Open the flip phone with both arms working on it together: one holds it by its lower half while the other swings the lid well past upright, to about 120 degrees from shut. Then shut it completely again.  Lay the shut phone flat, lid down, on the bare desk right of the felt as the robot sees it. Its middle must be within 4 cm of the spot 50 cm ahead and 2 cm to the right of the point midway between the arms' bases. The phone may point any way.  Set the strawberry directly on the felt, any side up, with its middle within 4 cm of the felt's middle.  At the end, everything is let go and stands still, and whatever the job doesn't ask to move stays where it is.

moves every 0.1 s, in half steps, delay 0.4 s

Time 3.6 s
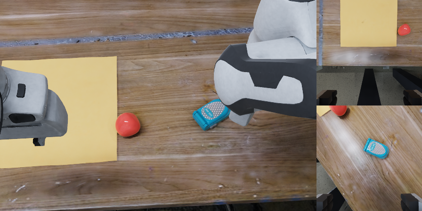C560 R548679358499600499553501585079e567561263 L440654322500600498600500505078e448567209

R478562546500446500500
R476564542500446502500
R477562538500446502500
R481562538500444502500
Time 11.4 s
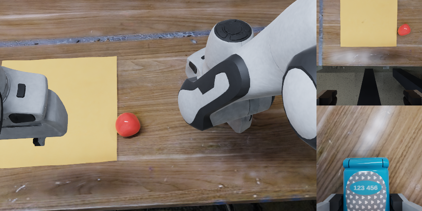C560 R534723375499600498445501583050e557585306 L440654322500600498600500505078e448567209

R500500496
hold
hold
hold
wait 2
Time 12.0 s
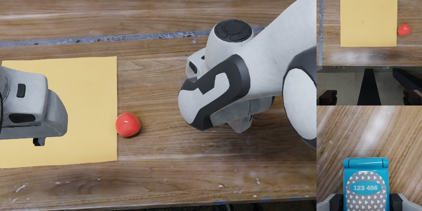C560 R534723375499600498445501583050e557584305 L440654322500600498600500505078e448567209

R500494500495502508500 L502504522491492489500
R502488502491502513500 L504506543482484478500
R504482502482502526500 L506510565473476469500
R509476507475500538500 L507516581463474465500
R511478513474500540500 L505520581465476469500
R510480521479500538500 L507522575466480473500
R504486520481500536500 L508522565472484475500
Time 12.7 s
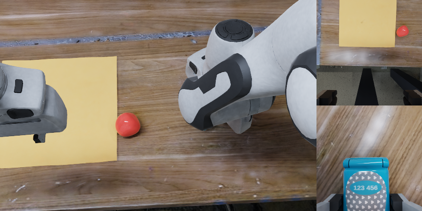C560 R534722374497600496445502584050e559584305 L441654323505600497599495509078e447566212

R494492520483500535500 L511516553474484478500
R490492521478500542500 L513512559472482473500
R492492525473500550500 L516508566469478469500
R493480530477504550500 L515510576465474465500
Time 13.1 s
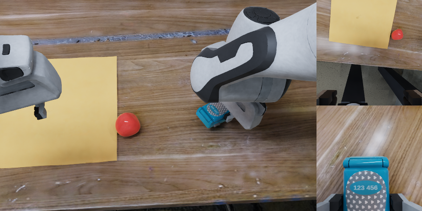C560 R537718374482597485446503584050e568583305 L441655332520597485596483521078e445561229

R495470534484510547500 L515514584463472463500
R489456533490514543500 L516520588461472462500
R481442528492516539500 L516522588461472464500
R474432526493516537500 L516520586461474464500
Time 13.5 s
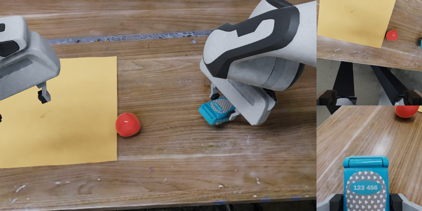C560 R538715373468591474445504583050e575584306 L442656339534591477591474532078e443560243

R474422526493516537500 L517518584461474464500
R472412524495516538500 L517514580461472462500
R472408524495516538500 L517514578461472462500
R468406523495516536500 L520514574463472463500
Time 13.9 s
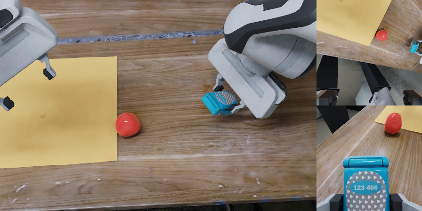C560 R538709375452583471451502587050e581584306 L445657349554579469580464548078e440563260

R466408525497516536500 L522514572463474463500
R459410527497518536500 L526512571463474463500
R454410526497518536500 L528512567463474463500
R450412526495518538500 L532512565463474463500
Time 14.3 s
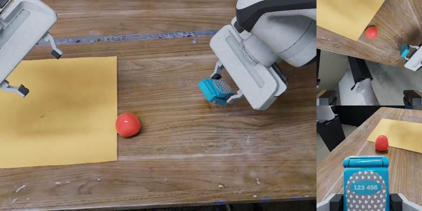C560 R535699376440574472458500591050e583582303 L448658359571562466565461565078e438568276

R447412527495518536500 L537512561463474463500
R443416529495520536500 L541510558463476461500
R439416531495520536500 L543510554465476461500
R435420530495520536500 L546508550465476461500
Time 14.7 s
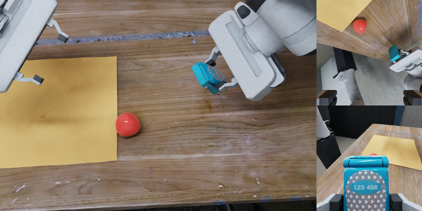C560 R529688377429565475466499594050e584579299 L452660367585542469548462579078e435575287

R433422530493520536500 L548508546465476461500
R429428530493520536500 L552508543463476461500
R427432532493520536500 L557508537463474461500
R449448530496516528500 L540506524473482469500
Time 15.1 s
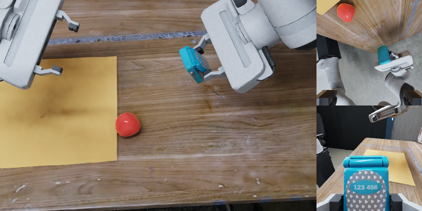C560 R521678379419554479474498597050e583577297 L459661375595521476530468590078e433581294

R453456530498514526500 L541506516474484472500
R455464532498516526500 L537504511476484474500
R453466534498516526500 L537502509476482474500
R463476531500514522500 L528502504482486478500
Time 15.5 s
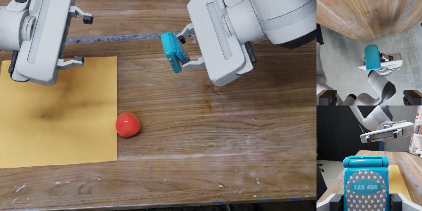C560 R510671380411543483482500598050e582577297 L467662381599502486514479597078e432586299

R465482531500512520500 L526504502484488480500
R467488531500512520500 L524506504483488484500
R467490531500512520500 L522504504483488484500
R469490531500512520500 L522506504485488487500
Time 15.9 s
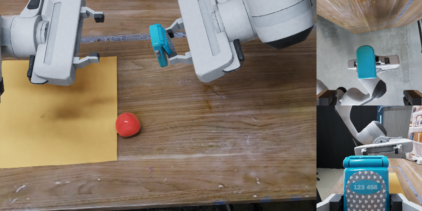C560 R504667381408536486486501599050e581577297 L472662383599490493505487599078e433588301

R469490533502512518500 L522508504485488487500
R471488534502510518500 L520508504485490487500
R471488534504510518500 L520508504485490487500
R475486534505510516500 L516508503487492489500
